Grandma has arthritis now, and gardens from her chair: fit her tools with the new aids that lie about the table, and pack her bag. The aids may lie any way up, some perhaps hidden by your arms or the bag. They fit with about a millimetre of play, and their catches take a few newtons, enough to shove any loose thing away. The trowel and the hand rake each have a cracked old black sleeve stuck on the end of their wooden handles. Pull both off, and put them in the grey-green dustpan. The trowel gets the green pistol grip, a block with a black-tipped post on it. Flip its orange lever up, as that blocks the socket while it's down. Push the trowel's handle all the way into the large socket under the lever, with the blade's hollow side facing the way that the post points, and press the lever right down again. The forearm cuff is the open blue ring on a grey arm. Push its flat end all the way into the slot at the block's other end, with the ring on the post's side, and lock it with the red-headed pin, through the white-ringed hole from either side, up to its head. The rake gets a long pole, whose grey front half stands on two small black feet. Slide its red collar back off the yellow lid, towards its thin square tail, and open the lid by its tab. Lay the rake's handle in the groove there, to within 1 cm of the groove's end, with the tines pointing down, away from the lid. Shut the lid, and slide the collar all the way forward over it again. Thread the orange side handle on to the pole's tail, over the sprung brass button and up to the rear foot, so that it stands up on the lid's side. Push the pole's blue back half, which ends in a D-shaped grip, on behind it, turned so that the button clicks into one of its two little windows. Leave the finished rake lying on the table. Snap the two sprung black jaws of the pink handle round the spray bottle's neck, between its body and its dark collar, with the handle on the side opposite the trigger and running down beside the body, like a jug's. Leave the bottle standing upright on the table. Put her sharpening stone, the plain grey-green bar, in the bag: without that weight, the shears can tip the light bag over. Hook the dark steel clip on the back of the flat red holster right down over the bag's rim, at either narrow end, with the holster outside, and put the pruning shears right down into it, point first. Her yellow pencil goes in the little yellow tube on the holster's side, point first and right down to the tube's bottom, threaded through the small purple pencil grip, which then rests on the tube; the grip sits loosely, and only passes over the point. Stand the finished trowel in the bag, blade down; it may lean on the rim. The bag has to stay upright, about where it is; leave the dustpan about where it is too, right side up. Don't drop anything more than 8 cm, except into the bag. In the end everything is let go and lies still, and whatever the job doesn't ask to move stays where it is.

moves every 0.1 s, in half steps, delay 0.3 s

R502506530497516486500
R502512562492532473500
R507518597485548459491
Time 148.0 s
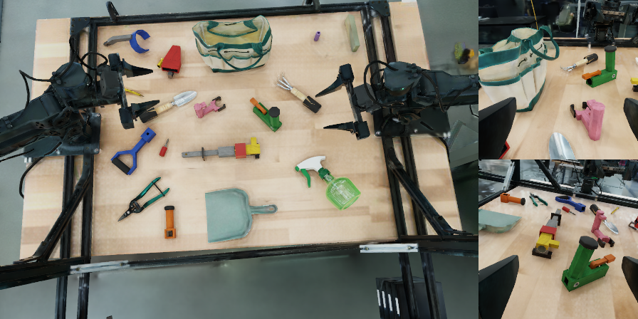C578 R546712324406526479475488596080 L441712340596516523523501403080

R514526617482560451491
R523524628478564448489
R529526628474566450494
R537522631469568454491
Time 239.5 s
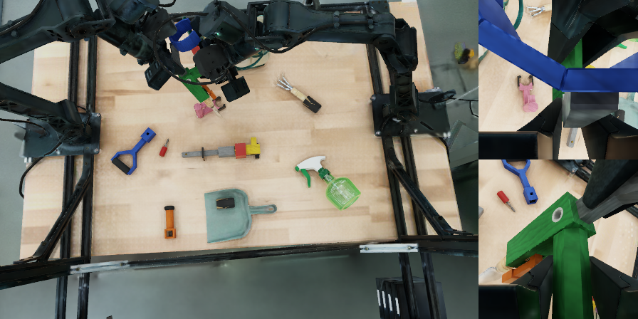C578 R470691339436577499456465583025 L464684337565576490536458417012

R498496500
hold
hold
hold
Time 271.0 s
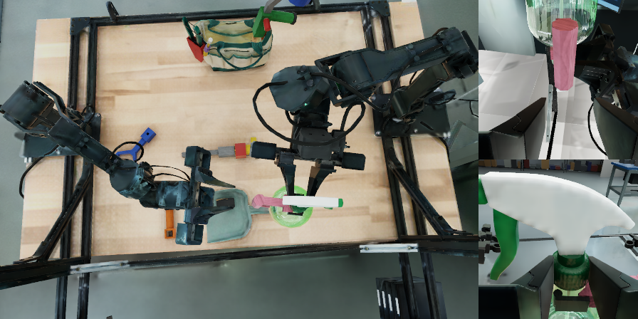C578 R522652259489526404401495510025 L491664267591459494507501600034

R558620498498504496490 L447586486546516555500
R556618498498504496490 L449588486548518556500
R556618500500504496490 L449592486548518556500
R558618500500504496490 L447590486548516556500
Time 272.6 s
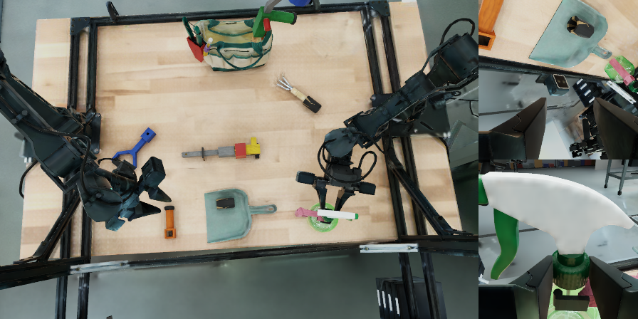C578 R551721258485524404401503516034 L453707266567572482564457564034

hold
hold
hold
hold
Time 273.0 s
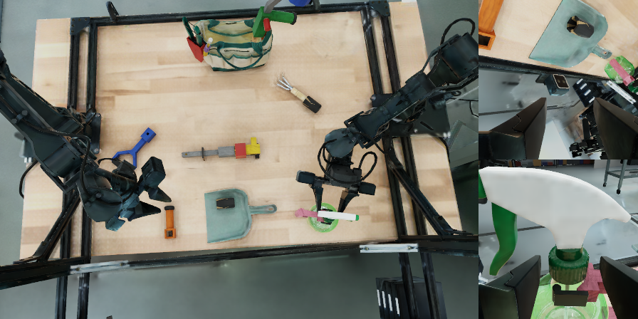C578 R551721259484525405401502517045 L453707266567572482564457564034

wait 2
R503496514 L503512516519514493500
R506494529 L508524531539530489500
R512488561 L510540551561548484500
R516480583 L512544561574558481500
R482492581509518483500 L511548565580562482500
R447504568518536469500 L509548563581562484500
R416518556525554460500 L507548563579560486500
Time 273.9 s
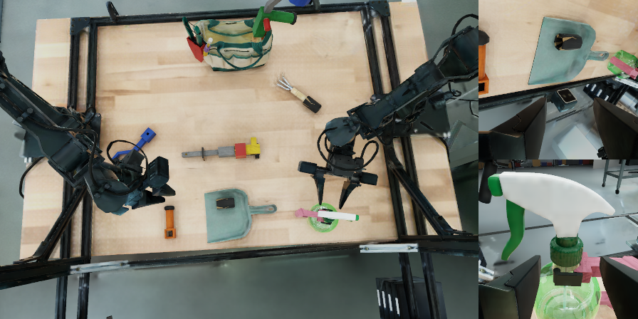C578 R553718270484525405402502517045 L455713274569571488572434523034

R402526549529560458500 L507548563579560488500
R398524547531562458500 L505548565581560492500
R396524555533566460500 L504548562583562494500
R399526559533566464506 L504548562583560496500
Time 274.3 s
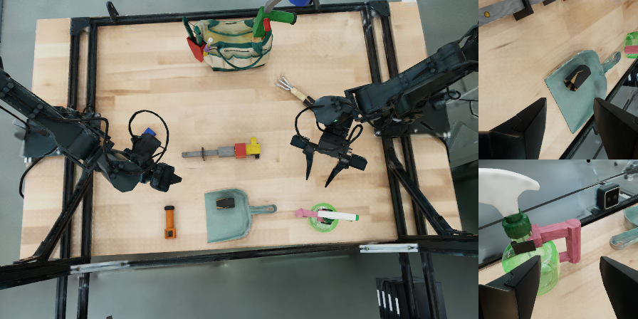C578 R540721280467542416412518543045 L457721284571570494563432463034

R399524563532564468506 L504550562582560498500
R401526569536564473505 L502542554570552501500
R403524571538564475500 L501532544556542502500
R419520562533554482500 L498518522530522502500
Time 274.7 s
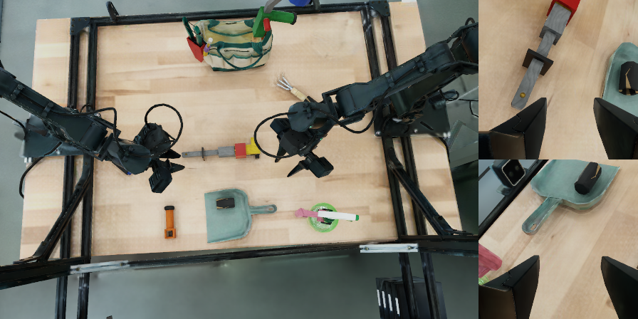C578 R516728292450573453451522585050 L457732297573569502528473408034

R434516555529544488500 L499506508510506501500
R466510530515524493500 L500500500
R487500509504508498500
hold
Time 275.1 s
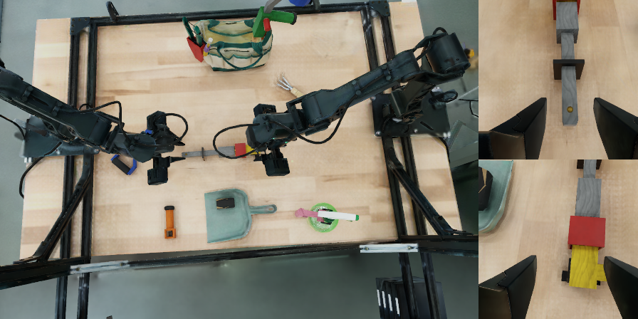C578 R499733305450586491488504599052 L457736302572569504509496400034

hold
hold
hold
R488520499 L516516501
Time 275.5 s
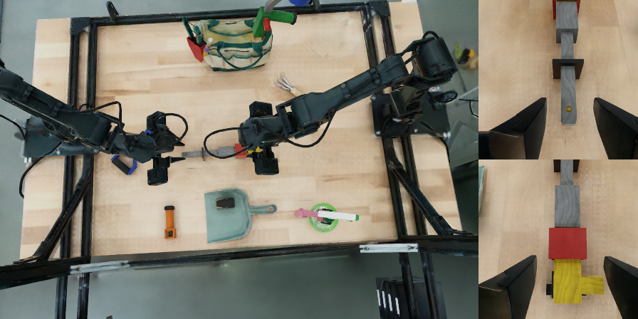C578 R498733306451587495492502600052 L457736302572569504509496400034

R478542498 L532532502
R474546498 L538536503
R474538498 L536532501
R480528499 L526524500
R484520497 L520516499
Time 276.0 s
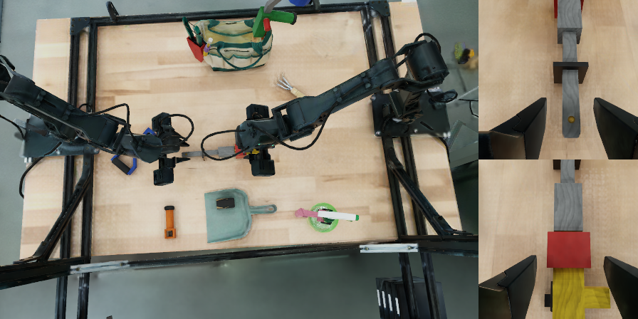C578 R495740306451587495492501600052 L462741302572569504510496401034

R492512499500502500460 L510508501500500500466
R496502500500502500460 L502502500500500500466
R500500500500500500460 L500500500500500500478
R500500500500500502464 L500500500500500500487
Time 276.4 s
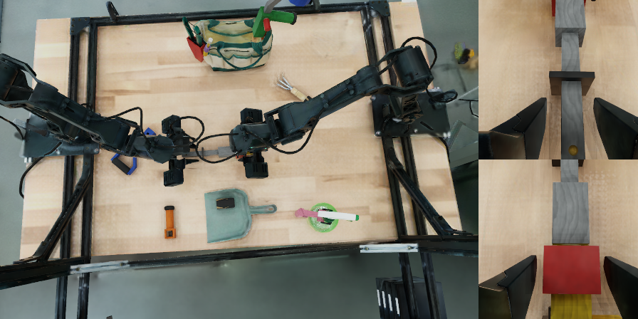C578 R492744306451587495492501600046 L466745302572569504510496401029

R500500500500500500464 L500500500500500500487
R500500502500500500464 L500500500500500500487
hold
hold
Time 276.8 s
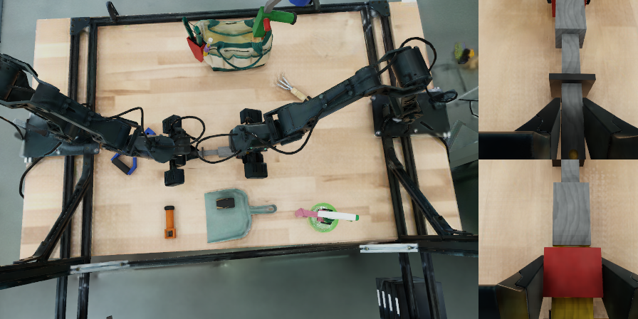C578 R492744306451587495492501600036 L466745302572569504510496401014

hold
hold
R492500499
R482500499
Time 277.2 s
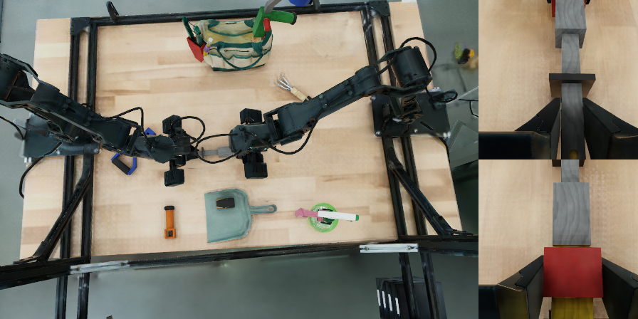C578 R492744305451587495492502600036 L466745302572569504510496401014

R470496498
R466498498
R464498495
R462498497
R468496498
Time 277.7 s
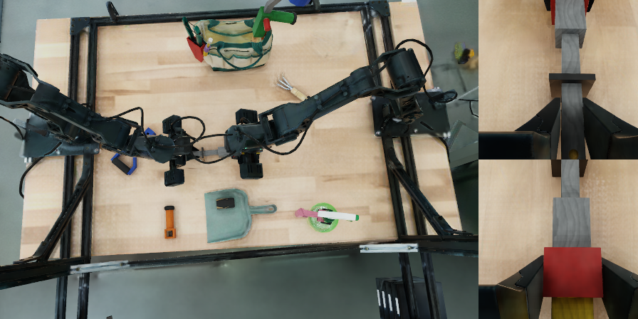C578 R488744305451587495492502600036 L466745302572569504510496401014

R474498498
R486498499500500500514
R494498500500500500514
R498500498500500500513
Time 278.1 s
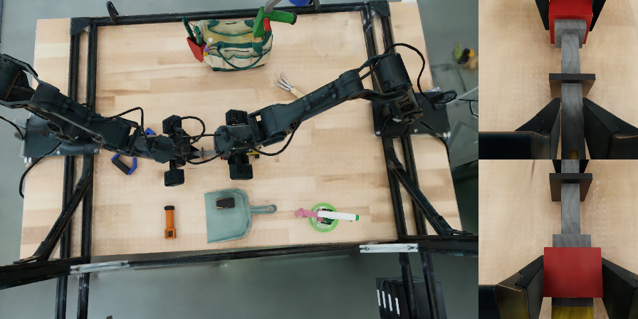C578 R481744305451587495492502600036 L466745302572569504510496401014

hold
hold
hold
hold
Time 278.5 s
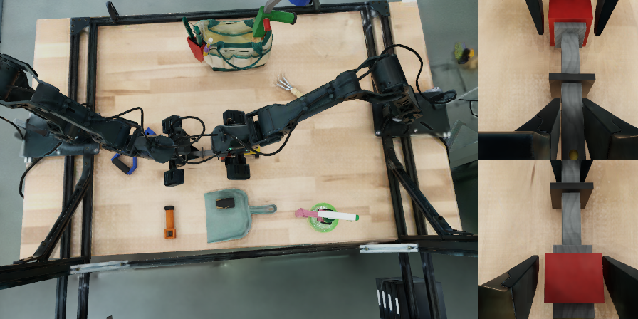C578 R480744305451587495492502600049 L466745302572569504510496401014

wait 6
R508484501
R518472501
R533446508513476493500
R545432513529450484500
R547442517540424475493
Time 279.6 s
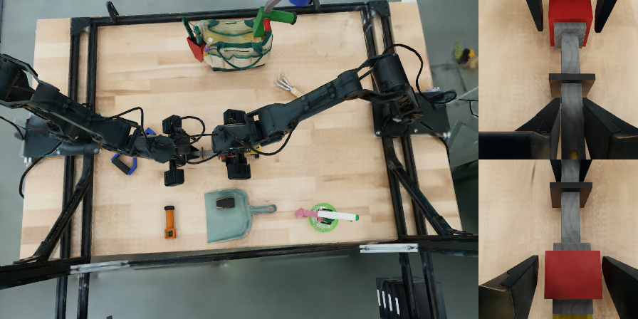C578 R481742305451587495492502600049 L466745302572569504510496401014

R543462519542410471493
R543482517536402469490
R543494519533398466494
R541506519524398468492
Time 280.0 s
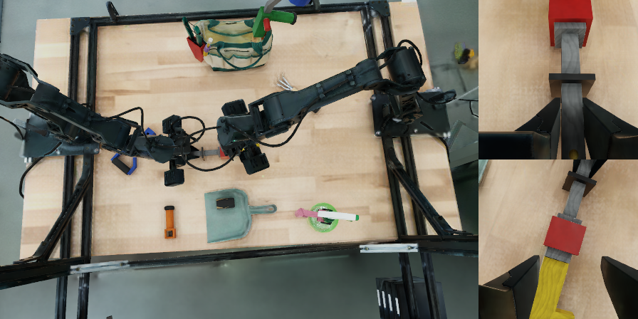C578 R489731306463593497455486588045 L466745302572569504510496401014

R541514517518398467494
R537524515512412471493
R529530514506428476500
R516522507503462486500
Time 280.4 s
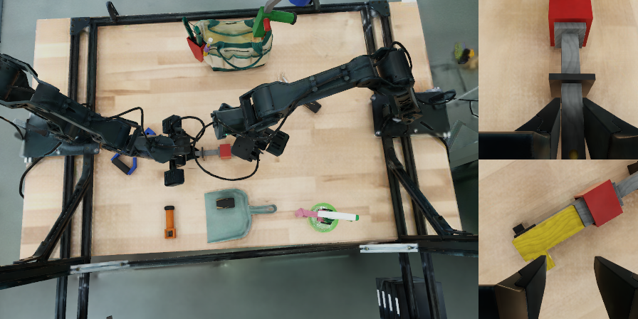C578 R499731309487599499407489534035 L466745302572569504510496401014

R506508502500488496500
hold
hold
hold
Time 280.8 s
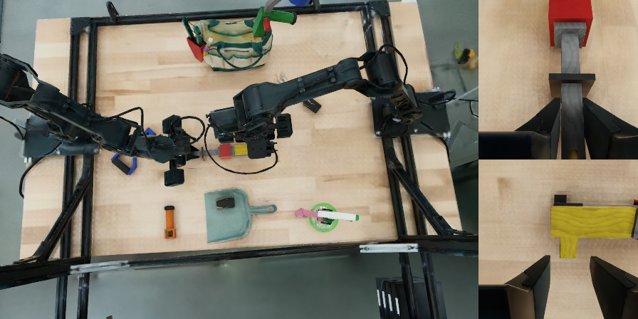C578 R505736311502600500400502492030 L466745302572569504510496401014

hold
R498522502
R496546500500498500500
R500546500500496498494
R502536500500498498494
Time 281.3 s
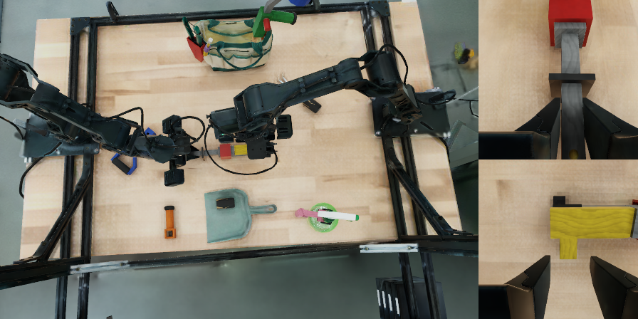C578 R505736311501600500400501494030 L466745302572569504510496401014

R498516500
R500506500
hold
hold
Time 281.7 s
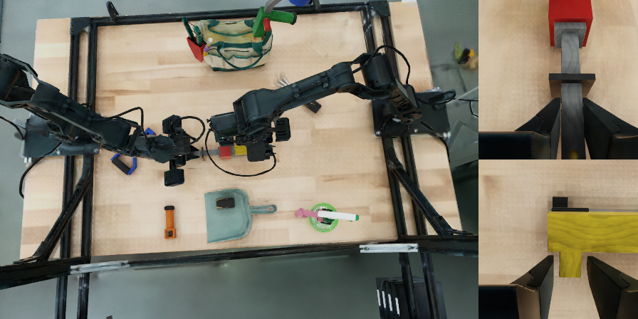C578 R505744311502600500400502492025 L466745302572569504510496401014

R500500500500500500495
R500500500500500500495
R500500500500500500495
R500500500500500500495
R500500500500500500495
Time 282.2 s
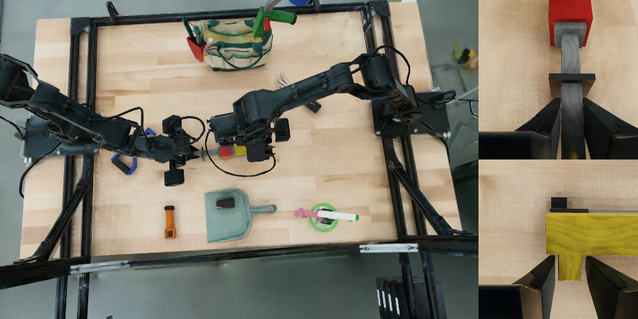C578 R505744311502600500400502492022 L466745302572569504510496401014

R500500500500500500495
R500500500500500500495
R498500500500500502495
R500500500500500500495
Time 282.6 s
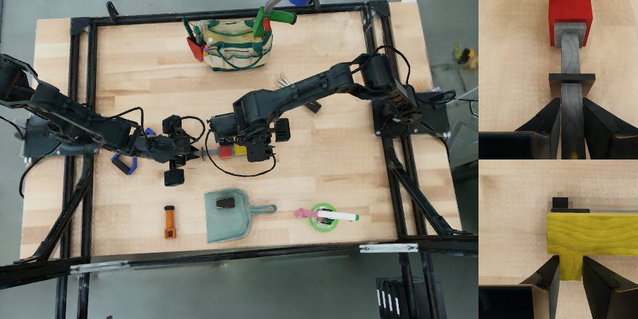C578 R505744311502600500400502492016 L466745302572569504510496401014

R500500500500500500509
hold
hold
hold
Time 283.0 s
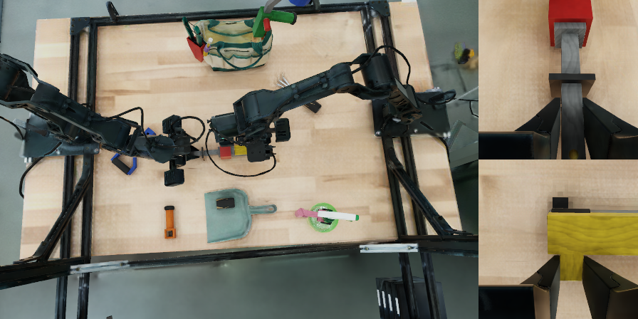C578 R505744311502600500400502492016 L466745302572569504510496401014

R500490496
R500482494
R501474486
R502466478
R500470472
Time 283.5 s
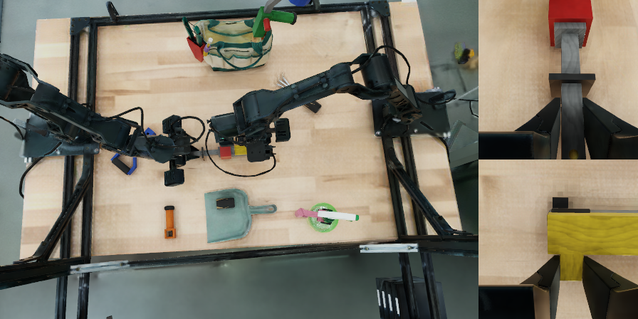C578 R505744311502600500400502492016 L466745302572569504510496401014

R500476468
R503484464
R503490462
R503500460
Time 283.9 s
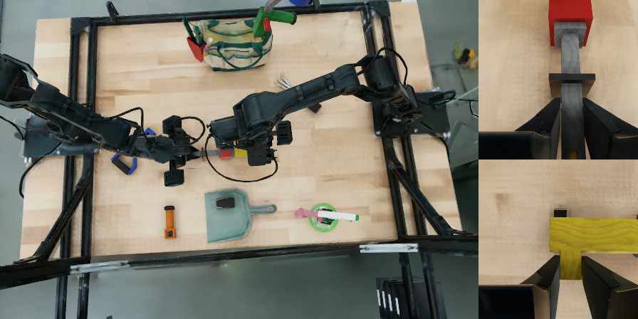C578 R506738306502600501400502492016 L466745302572569504509496401014

R503506460
R502510468
R502512476
R501508488
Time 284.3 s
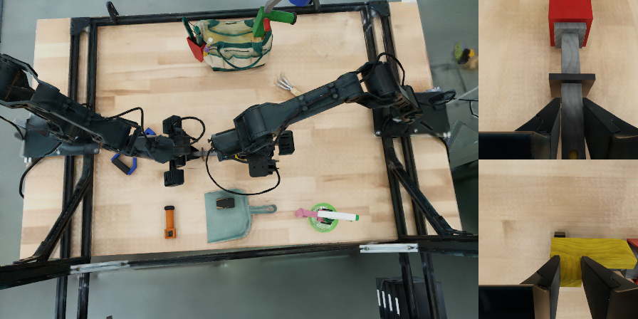C578 R506736298502600501400502492016 L466745302572569504509496400014

R500506496
hold
hold
hold
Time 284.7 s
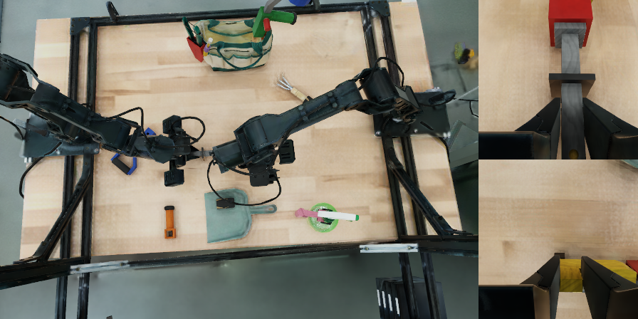C578 R507738294502600500400502492016 L466745302572569504509496400014

R500502502500500500514 L500500500500500500518
R500502500500500500514 L500500500500500500518
R500500500500500500509 L500500500500500500515
hold
